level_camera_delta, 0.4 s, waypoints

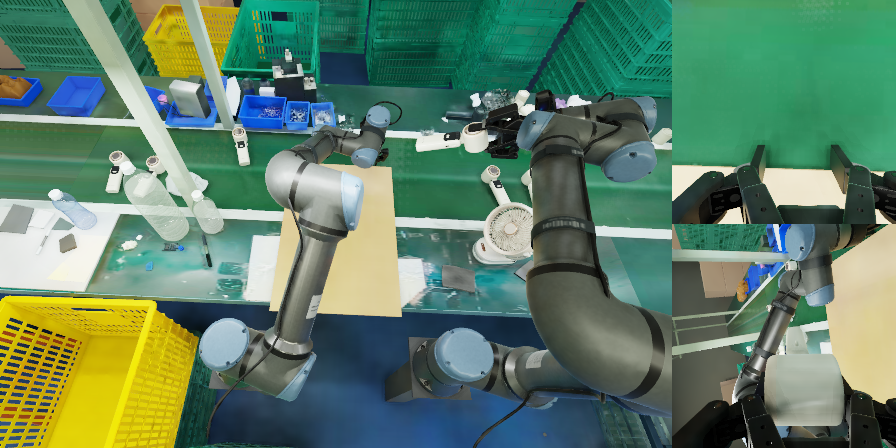R 345 567 593, -87 43 23, 40 90 -16, 55. L 154 1016 911, 0 97 24, 100 0 0, 58. Camera 1023, 2 85 52, 100 -3 0

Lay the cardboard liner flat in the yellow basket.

R500500500500500500460 L503499493501501500499
